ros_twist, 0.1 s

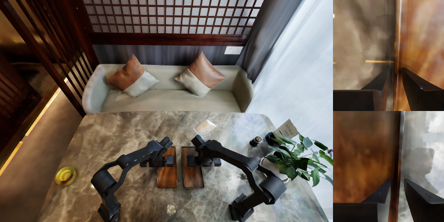R 232 -165 22, 0 0 -100, 0 -100 0, 17. L 233 95 18, 1 -2 -100, 0 -100 2, 17. Camera -42 61 877, 63 -2 -78, -1 -100 2

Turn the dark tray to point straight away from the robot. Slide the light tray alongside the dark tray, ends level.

right_twist: {linear: {x: 0.000, y: 0.000, z: 0.000}, angular: {x: 0.00, y: 0.00, z: 0.00}}
right_gripper: {position: 0.018}
left_twist: {linear: {x: -0.001, y: -0.007, z: 0.003}, angular: {x: -0.01, y: -0.01, z: 0.04}}
left_gripper: {position: 0.018}
